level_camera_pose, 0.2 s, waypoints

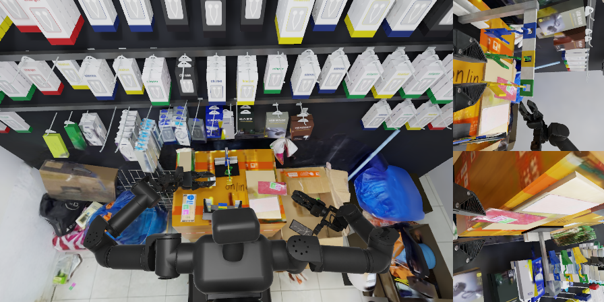R 368 1227 415, -78 16 61, -1 -97 24, 32. L -66 1127 460, 95 26 18, 19 0 -98, 30. Camera 1275, 0 88 48, 100 0 0
R592807354422516561499403524032 L484782365595526518519500402030

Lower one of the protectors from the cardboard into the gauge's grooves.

R594811353417508555499401511032 L484782365595526518519500402031
